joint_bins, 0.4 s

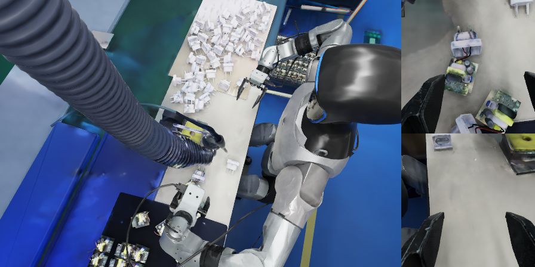R joints 18 -72 21 -10 34 -25 48, 144 -146 65, 20 84 -50, 97 -23 -1, 56. L joints -36 84 -52 18 -37 -26 -77, 216 212 73, -9 -65 -75, -99 14 0, 69. Camera 194 236 758, 10 -30 -95, -95 -30 0

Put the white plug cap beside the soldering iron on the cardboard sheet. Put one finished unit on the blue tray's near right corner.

105 151 145 94 104 176 116 191 112 107 129 160 145 123 115 219
